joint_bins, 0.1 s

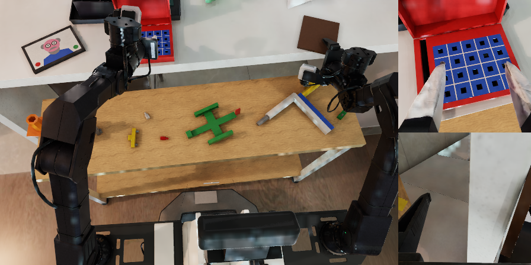R joints -7 135 -61 -46 9 -95, 551 -377 -33, 90 4 -43, 43 3 90, 101. L joints -17 129 -90 -7 6 -5, 554 178 91, 88 -14 -46, -16 -99 -1, 60. Camera 6 55 705, 38 -3 -93, -6 -100 0

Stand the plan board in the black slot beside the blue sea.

128 127 130 127 128 128 255 128 128 128 128 128 128 151
